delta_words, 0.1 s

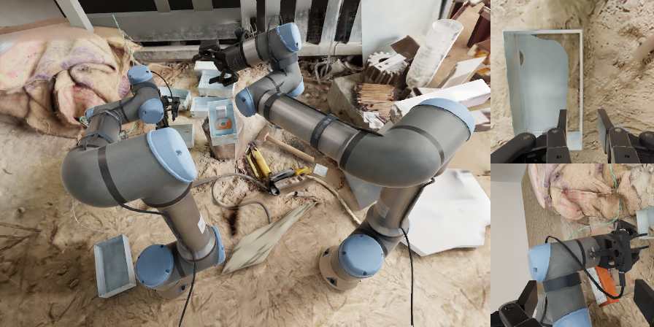R -157 546 686, -89 44 13, 43 90 -8, 88. L -360 854 689, 0 100 4, 5 4 -100, 30. Camera 1004, -2 85 52, 100 3 0

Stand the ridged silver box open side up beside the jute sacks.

done
